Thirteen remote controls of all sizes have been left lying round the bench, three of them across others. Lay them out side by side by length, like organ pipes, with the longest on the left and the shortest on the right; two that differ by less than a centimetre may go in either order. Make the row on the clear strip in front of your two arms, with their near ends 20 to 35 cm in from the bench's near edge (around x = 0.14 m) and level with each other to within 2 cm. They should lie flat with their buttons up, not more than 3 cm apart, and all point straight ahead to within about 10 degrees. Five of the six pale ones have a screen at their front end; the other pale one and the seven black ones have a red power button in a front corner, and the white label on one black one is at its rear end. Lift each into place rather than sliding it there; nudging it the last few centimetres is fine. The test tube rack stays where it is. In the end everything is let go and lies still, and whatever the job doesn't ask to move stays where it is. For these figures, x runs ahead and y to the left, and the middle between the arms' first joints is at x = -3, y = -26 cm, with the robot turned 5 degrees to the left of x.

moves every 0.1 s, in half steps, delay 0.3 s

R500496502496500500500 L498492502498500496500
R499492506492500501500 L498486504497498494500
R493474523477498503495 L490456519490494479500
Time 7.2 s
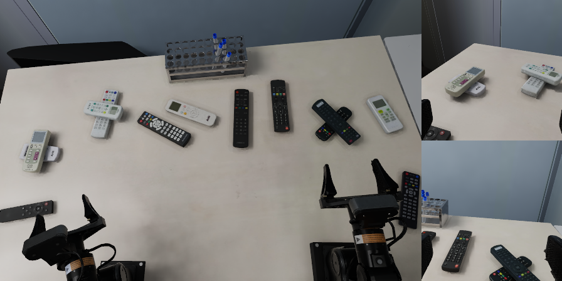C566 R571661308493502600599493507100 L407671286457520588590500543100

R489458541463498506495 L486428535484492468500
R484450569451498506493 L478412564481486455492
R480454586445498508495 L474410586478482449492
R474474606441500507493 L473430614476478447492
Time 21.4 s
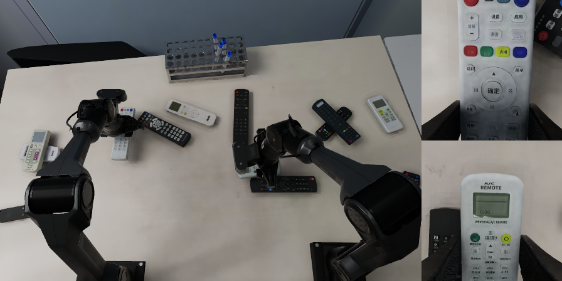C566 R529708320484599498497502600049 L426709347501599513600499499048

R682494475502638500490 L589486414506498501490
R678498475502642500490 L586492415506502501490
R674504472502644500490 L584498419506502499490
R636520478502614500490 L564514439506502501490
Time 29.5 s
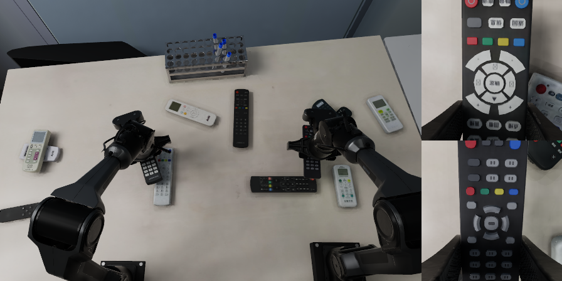C566 R560706330500599516600501492046 L443708330492599513594503535046

R336488459504494498490 L489500458504540496490
R345496448 L493516471504532496490
R352504438504496498490 L498530482504524496490
R389524449 L503540494504514496490
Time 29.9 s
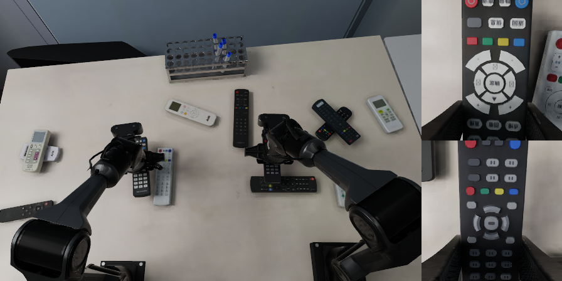C566 R531706326499599515600501498046 L439708321496599514599503513046

R422538463 L504546504506506497490
R459548485 L505542509
R478550501 L503534506
R485538510506500503490 L503518506
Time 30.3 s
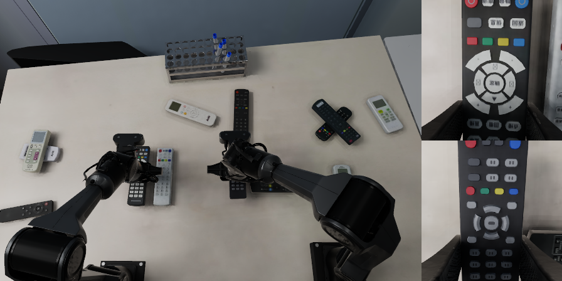C566 R509709315500599515600500501046 L438714317498599515600502500046

R493528509 L503506506
R495512507 L502504504
R495502507 L502504502
R495496507506498503490 L502504502
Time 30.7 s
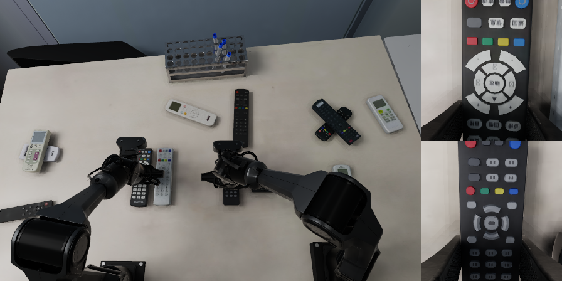C566 R506718314501599515600499500046 L439718317499599516600501499046

R497494508 L502504502
R497494506 L502504502
R497494506 L502502502
R498494504
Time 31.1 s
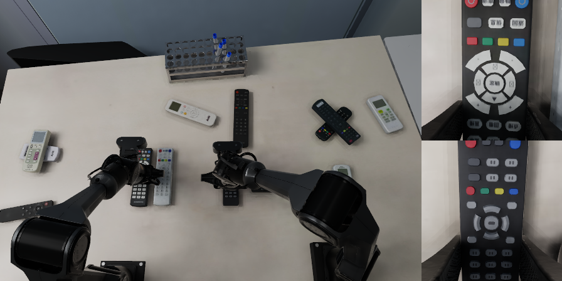C566 R506720314501599515600499499046 L439718317499599517600501499046

R498494504
R500496504
R500496502
hold
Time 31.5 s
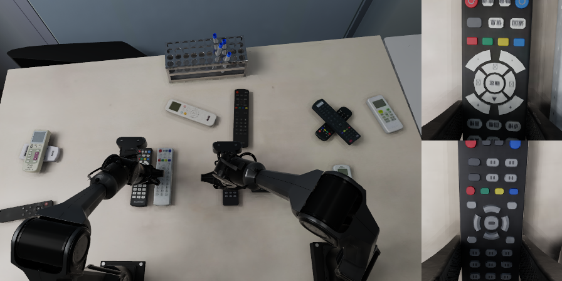C566 R505720314501599516600499500046 L439718317499599517600501499046

hold
hold
R498496500500500500514 L500502502500500500514
R498496500500500500511 L502500502500500500513
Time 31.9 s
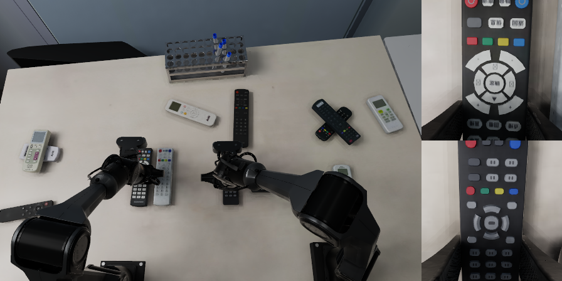C566 R505719314500599517600500500046 L439718317499599517600501499046

R500488500500500500507 L500490500500500500509
R500480500 L500478498
R504450500498502500500 L500450498
R510422503498506498500 L502422498
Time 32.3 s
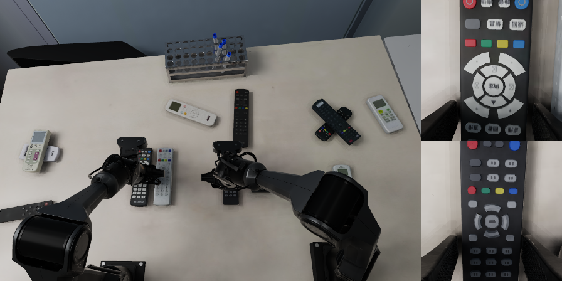C566 R505719315500599517600500500056 L439719318499599517600501499057

R538406517492530501500 L530414500500516500500
R565404528488554503500 L555422496500532500500
R600434542483582506500 L604448490500558500500
R617460548481600508500 L637466486500576498500
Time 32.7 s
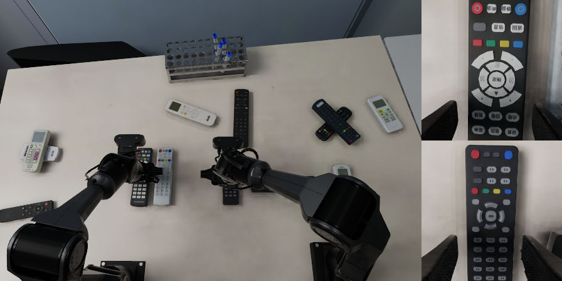C566 R506710316500598518600501498056 L439713318499599517600501500057

R627484553482610512505 L659478484500586498507
R628496555484614514505 L665482483500588500507
R627502553486616516505 L667488481498586500506
R627504551486616518500 L668490479498582502500
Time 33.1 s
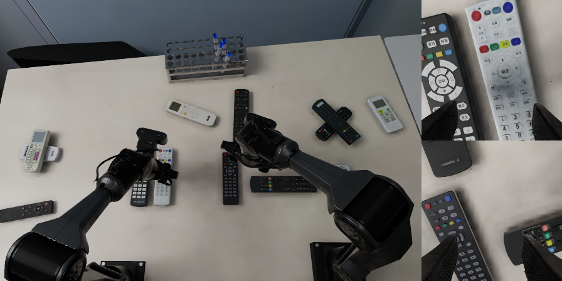C566 R522699324502599512590503456057 L455706317504599517595501469059

R627504551489616521500 L668490479498578500500
R627506551491614521500 L666490479498574500500
R624506555495614522500 L666488477500572500500
R622508561499612522500 L664486477500568502500
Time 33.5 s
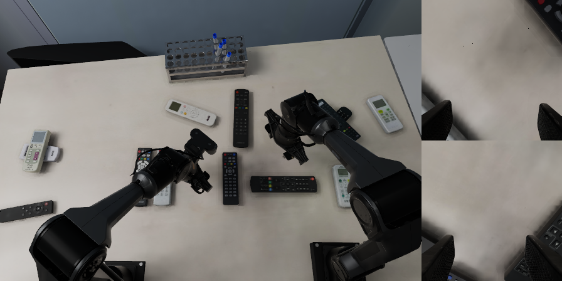C566 R543698335499600507544507411062 L483706316511598513571501429066

R621506567506610521500 L664486475500566502500
R621506570510608519500 L662484475498562502500
R619504570512602518500 L656484474498558502500
R615504570512598516500 L650484473498554502500
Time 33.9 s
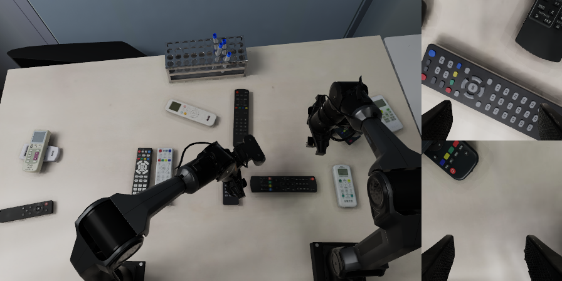C566 R565698343494599509482507402062 L510706314515598508539502408066

R586510554509572511500 L611490477498542502500
R560518541507550509500 L575496479498530502500
R529526524503526506500 L534504482496518502500
R510530515502514504500 L514508487498510502500
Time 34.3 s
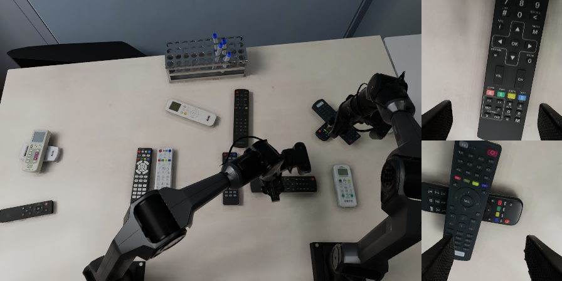C566 R585698354495598519432511427062 L537706313517598504510502401066

R501524510502506504500 L505500489498506500500
R498518504500504504500 L503492488
R496516500497504506500 L505488491
R496516498495504505500 L505488491
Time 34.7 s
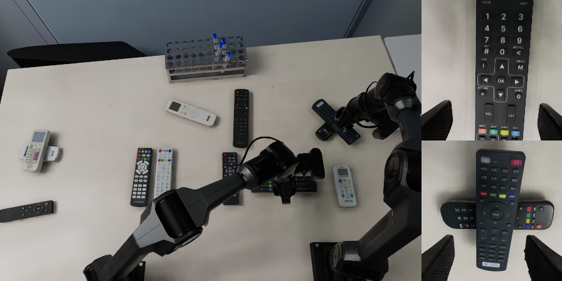C566 R591700358497597523422512439062 L543710311516599501502501400066

R496516498495502505500 L503486488
R496516498498502504500 L503486488
R498512500 L503488490
R500506500 L503488492
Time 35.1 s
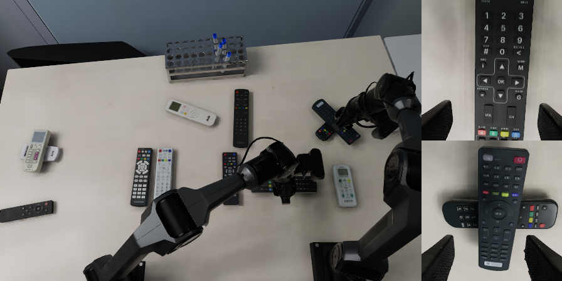C566 R591701358497597524421512439062 L543710311516599501502501400066

L500490496
L498490498
L498492500
L498496500
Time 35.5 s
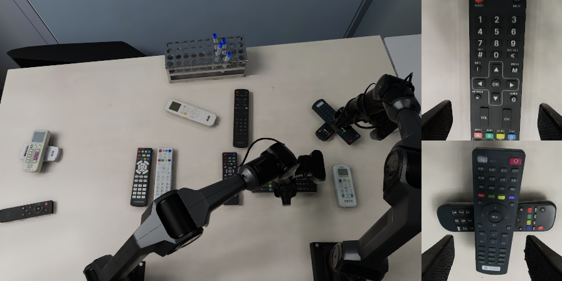C566 R590702358496597522421510440062 L544710310516599501500501400066

hold
hold
hold
hold
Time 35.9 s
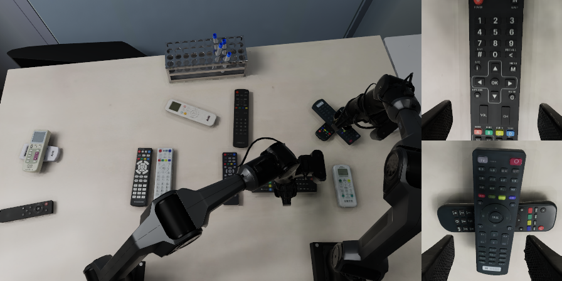C566 R591702358496597523421510440062 L544709310516599500500501400066

R494520503 L502526500500500502500
R489540507500498500500 L506552501
R487556509 L508568501
R487560509 L508580501
R489544507 L504566498
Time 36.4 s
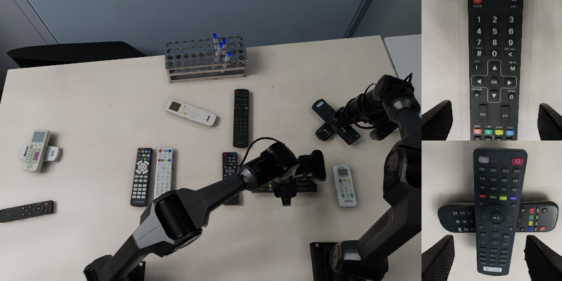C566 R591704358496597523420511441062 L544709310516599500500500400066

R492528503 L504548500
R492512503500496500467 L504530500498500500467
R494506501500496500467 L502520500500500500467
R494502501500496500480 L502516500500500500480
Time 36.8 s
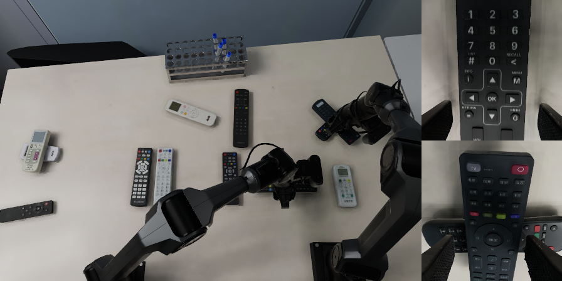C566 R590712359496597522420510441062 L544718310515599500500500400066

R494502501500496500485 L502516500500498500486
R494502501500496500485 L502516500500498500486
R494502501500498500485 L502516500500498500486
R494502499 L502500502
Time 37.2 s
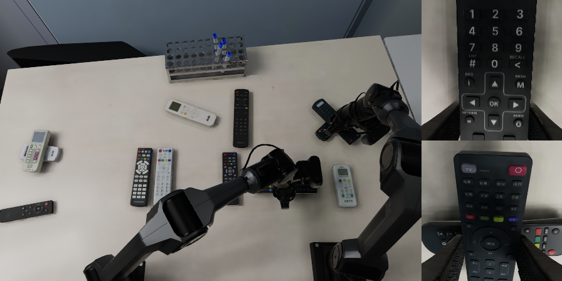C566 R590713359496597523420510441045 L544719310516599500499500400048

R496502500 L504484502500500498490
R500494500 L498458502
R504486498 L492434503500498498490
R498470496 L451424506500488498490
R491452495498494500490 L414418510502478498490
R452450480500468500490 L367438517502466496490
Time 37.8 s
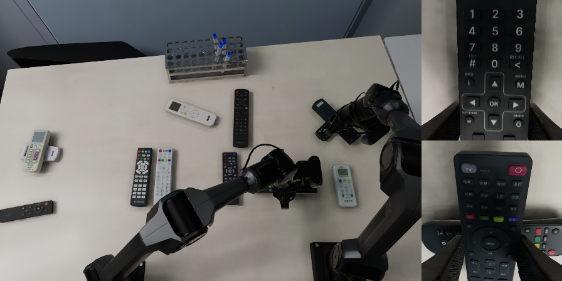C566 R590713359496597523421510440045 L544718310515599499499500400048

R419452470502444498490 L336466527502456496490
R373466451502412498490 L319482531504448496490
R342480435500392500490 L317486531504444496490
R327486425500378500490 L322484527504442496490
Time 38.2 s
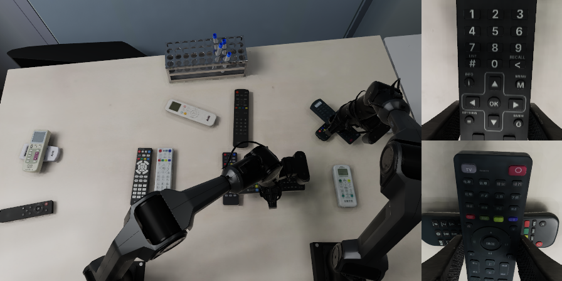C566 R586710358493597521426510434045 L530709309515599500509499400048

R326486423500374500490 L322484527504440496490
R328484423502372500490 L320484527506434499490
R328484423502370500490 L318486527506430499490
R330484422502370500490 L316488525506426499490
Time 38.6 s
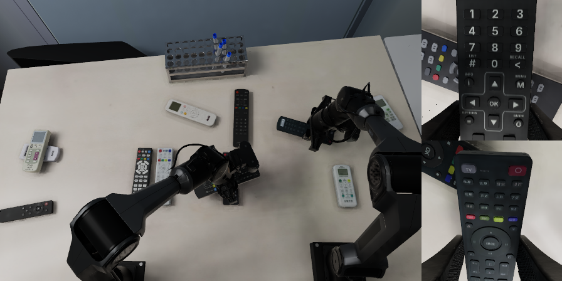C566 R561708348483597514476510403045 L499709312514599504539498408048

R329482426502370500490 L314488525504422498490
R331484428500372500490 L314488523504418500490
R333486428500374500490 L314488523504414500490
R341490431504378500490 L316494521504414502490
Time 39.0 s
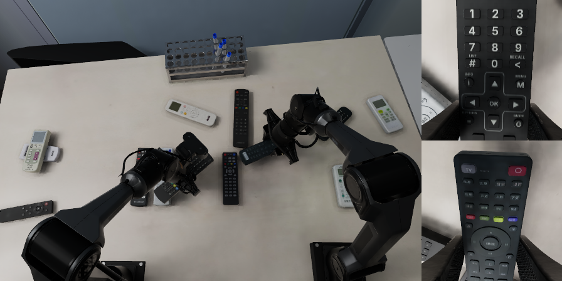C566 R531707336477597499548510413045 L469708314511599510572499431048

R347494432508384503490 L321500519504414502490
R385510448508410501490 L359516514504434502490
R420524464506434501490 L394530510504452502490
R465536486501464494490 L443548505502474502490
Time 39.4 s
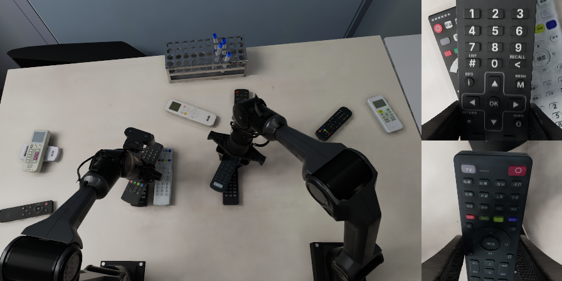C566 R502707324481597484593512465045 L439708318505599514596499472048

R492542501497484492490 L471554503502488502490
R503532506499494492490 L488544503
R505522509 L492534503
R503504508 L494518503
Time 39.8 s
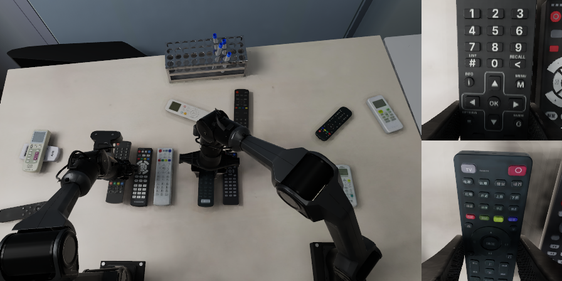C566 R488713317486597479599514499045 L423714319501599516600500498048

R501498508 L494508501
R503498508 L494502501
R503498508 L494502501
R503498508 L494502501
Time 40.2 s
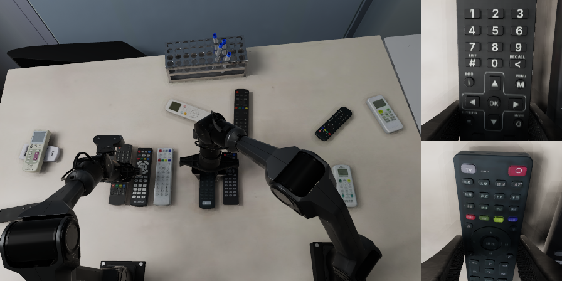C566 R488717316489597477599511499045 L423719319500599516600500499048

R503498508 L494502501
R503498508 L494502501
R501498506 L496500502
R502498504 L496500502
R500498504
R500498504
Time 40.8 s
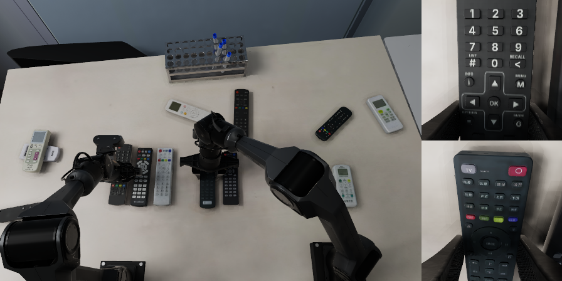C566 R488717317490597478599511500045 L423719319500599517600500499048

hold
hold
hold
hold
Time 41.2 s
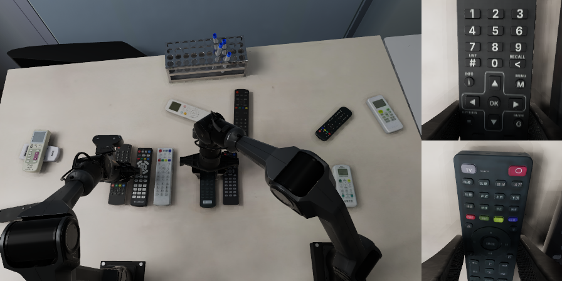C566 R488717317490597479599510501045 L422719319500599517600500500048

R500498500500502500514 L500500500500500500514
R500496500500502500511 L500498500500500500511
R500488500500502500507 L500488498498500500508
R500480500 L502480496
R506452501504500504500 L502448496
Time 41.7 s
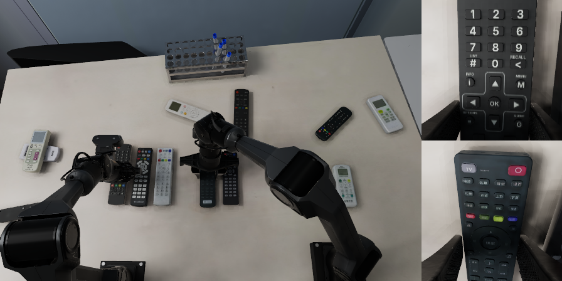C566 R488717317490597479599510501051 L422719319499599517600501500055

R512426499507498509500 L500414500
R551418508509494507500 L479394508502496496500
R591428515510490503500 L461392509502494496500
R640458526507488493500 L434420512503494494500
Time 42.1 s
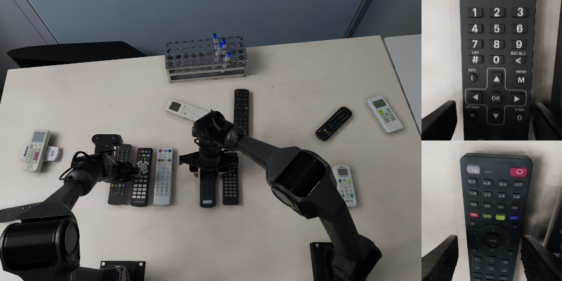C566 R488714318488597481599512501055 L422716319499599516600501499059

R669482534504486484500 L422444515503494492500
R683496538506486485510 L411468520503496490507
R687500536508488487510 L409484522503496488507
R683498538513490493510 L411492524503498488506
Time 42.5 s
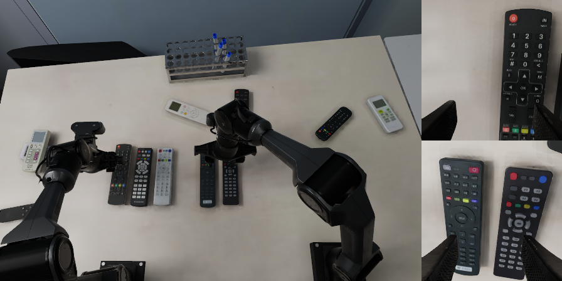C566 R502704323487598487599514506055 L413702322499598518600501503059

R678498543517492496505 L411494524503500488500
R676498545518496498500 L410492526503504488500
R676498545516496498500 L410492526505504489500
R676498543516496498500 L412490526505506489500
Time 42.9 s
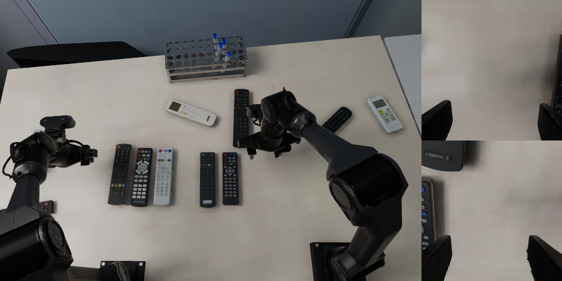C566 R533703330494599490599507511068 L396700325502598520600497506067

R676498543517496496500 L414490528505508489500
R676496543519494496500 L414488528505510489500
R674496543519492496500 L414488528505510489500
R674498545516488498500 L416488526507510491500
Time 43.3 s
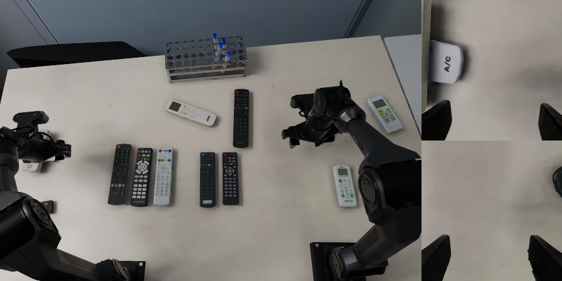C566 R563703338495600499599505511069 L378700329506597522600493505068

R674500548516484498500 L421488525509512493500
R662500545516482498500 L445494520509510493500
R648498543516480500500 L468498516507510495500
R601498532512484501500 L493506511503506492500
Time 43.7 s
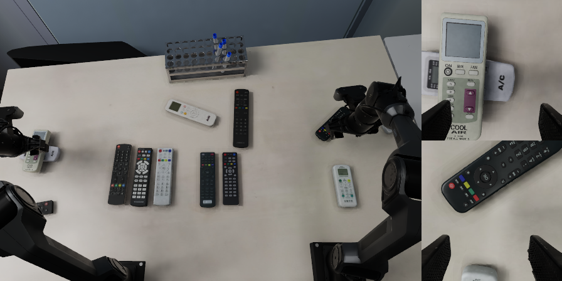C566 R593703346497600508599502515069 L361700334510597524599490501068

R560498521508488503500 L505510509499504492500
R517500508504494504500 L513504508499504492500
R498502504 L513496508501504494500
R492502501 L513490506503502494500
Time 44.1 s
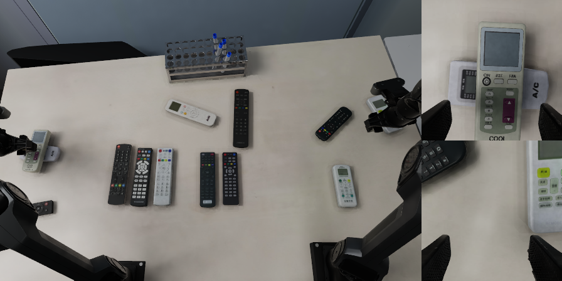C566 R617703352498599516597498524069 L353702335511596526599489498068

R492502499 L513486506
R490502499 L513486506
R492500499 L515486508
R494500499 L511488505
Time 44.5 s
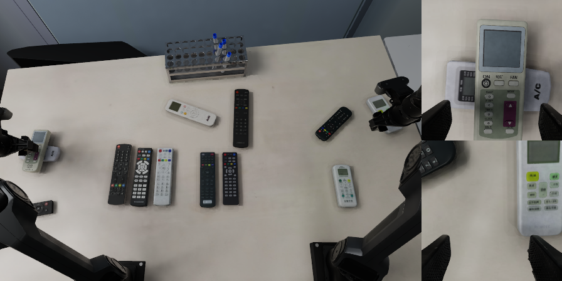C566 R619703353498599517596498526069 L353704335512596525599488498068

R496500500 L505490505
L504492502
L502494502
L502494502
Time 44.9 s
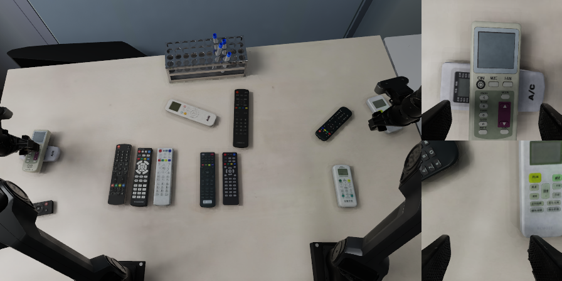C566 R618703353496598517597499526069 L354703336515596525599485497068

L502496502
L500496500
hold
hold
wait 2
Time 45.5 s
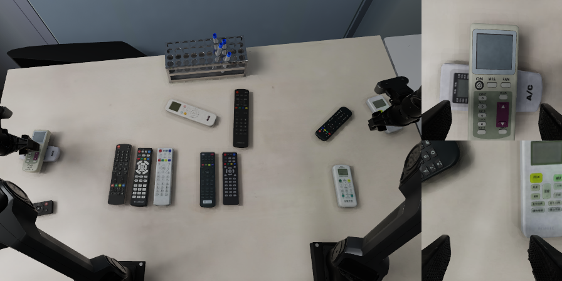C566 R618703353496598517597500526069 L354703336515595526599485497068

hold
L505522507498502500500
L511544513496504498500
L510560515496504498500
L507574511
L501564506
L500552502
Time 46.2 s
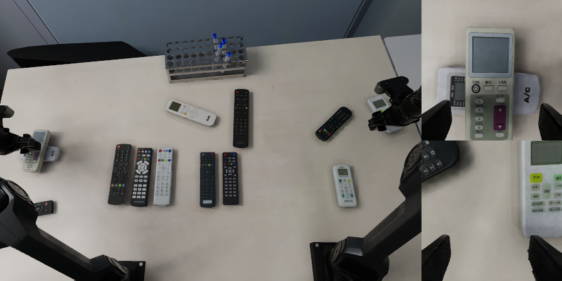C566 R618703353496598517597500526069 L355704337515595525599485495068

L500534500498498498467
L500526498498498498467
L502522498498498498481
L502522496
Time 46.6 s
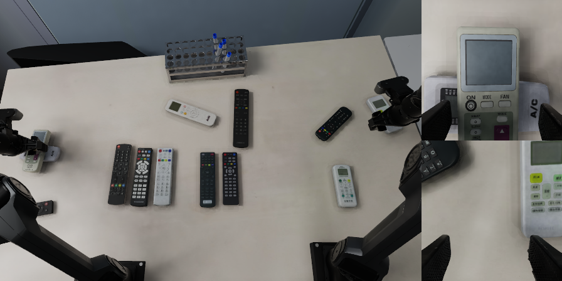C566 R618703353496598517597500526069 L356711338516596525599485494061

L502522496
L502522496
L502520496
L498510496
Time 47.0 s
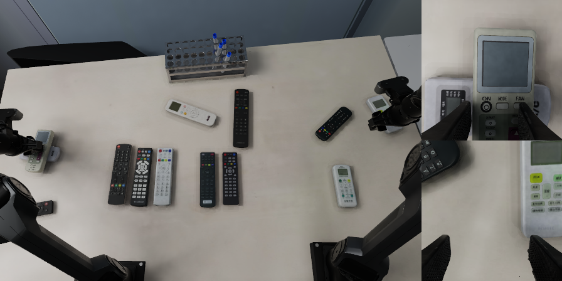C566 R618703353496598517597500526069 L356711338516595525599485495035

L495500495
L501482494
L505464493
L542464489498494500500
L576464485498492500500
L621472482500490502500
L647484485502490504500
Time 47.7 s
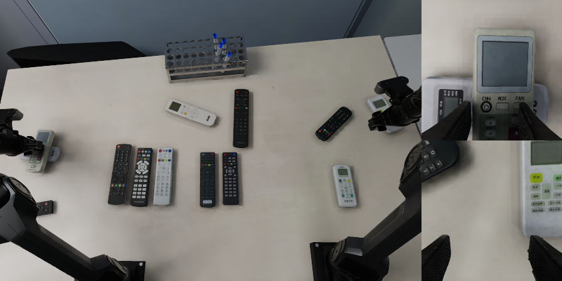C566 R618703353496598517597500526069 L357710338517595525599484495035

L659488484502490504500
L661490485504490502500
L659488484504494502500
L659488484504496502500
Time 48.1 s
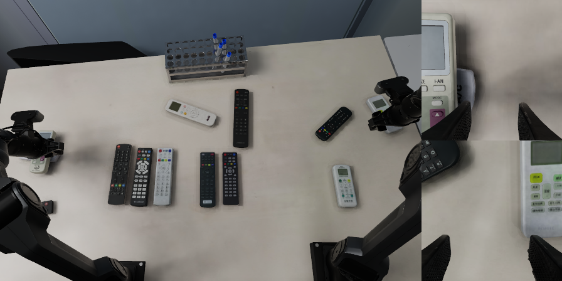C566 R618703353496598517597500526069 L378708334517596523599483499035

L659488482504500502500
L659488482504502502500
L659490480504506502500
L659490482506508503500
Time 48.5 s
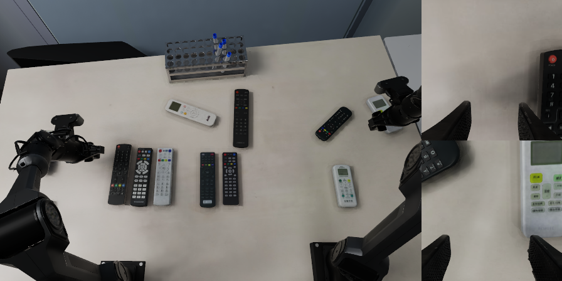C566 R618703353496598517597500526069 L406707331517596522599483500035

L659490482506510503500
L659488482506512501500
L659488482504510500500
L659488482504510500500
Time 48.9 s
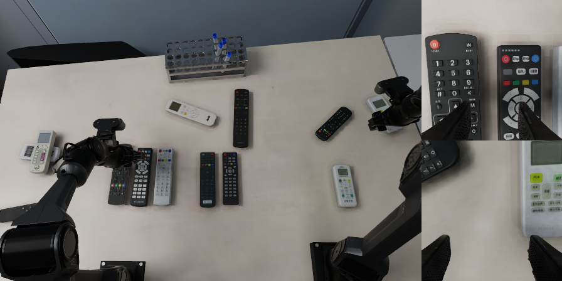C566 R618703353496598517597500526069 L434707327517596521598484494035

L661488485506508501500
L664488491506506501500
L666488491506502501500
L666488491
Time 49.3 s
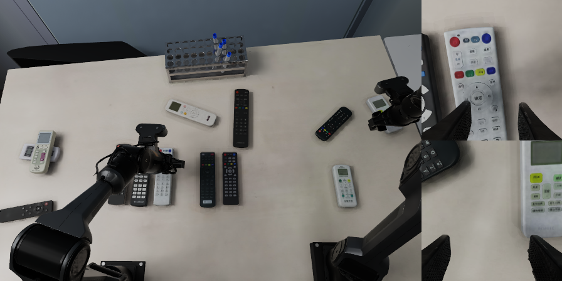C566 R618703353496598517597500526069 L462707322518596520598484486035

L665490487
L663490485502494500500
L663490483502490500500
L663490485502488500500
